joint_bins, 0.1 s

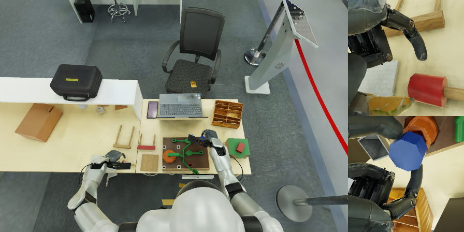R joints -39 4 12 -69 68 33 23, 502 -154 116, 7 20 -98, 100 -7 6, 34, tips 27 108 126, 18 149 136, 2 107 74, -20 110 78, -39 109 74. L joints -42 44 -51 -54 -30 -15 -24, 389 401 40, -24 -14 -96, -96 16 22, 49, tips 55 -104 119, 62 -160 129, 28 -105 68, 7 -114 72, -12 -119 68. Camera 79 48 1291, 46 -1 -89, -4 -100 -1

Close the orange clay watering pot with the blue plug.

128 128 128 131 128 125 127 0 128 128 128 128 128 128 128 128 128 128 128 128 128 128 128 128 128 128 128 128 128 128 137 128 128 128 128 128 128 128 128 128 128 128 128 128 128 128
